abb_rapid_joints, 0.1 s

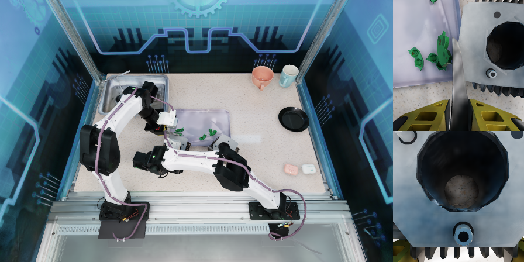R joints 75 134 114 -69 30 89, 200 114 67, 48 -12 -87, -24 -97 0, 65. L joints -16 104 86 -69 22 83, 317 149 131, -6 -37 -93, -99 17 -1, 17. Camera -169 2 960, 50 1 -86, 0 -100 -1
T_ROB_R: MoveAbsJ [75.0,134.1,113.6,-69.2,30.4,89.2], vmax, fine, tool0;
T_ROB_R: g_MoveTo 65.3;
T_ROB_L: MoveAbsJ [-15.8,104.0,85.6,-68.5,22.4,82.8], vmax, fine, tool0;
T_ROB_L: g_MoveTo 17.1;

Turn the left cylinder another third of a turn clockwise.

T_ROB_R: MoveAbsJ [74.5,136.0,113.3,-69.9,27.0,89.1], vmax, fine, tool0;
T_ROB_R: g_MoveTo 46.3;
T_ROB_L: MoveAbsJ [-15.3,106.5,88.5,-67.4,24.1,82.2], vmax, fine, tool0;
T_ROB_L: g_MoveTo 0.0;
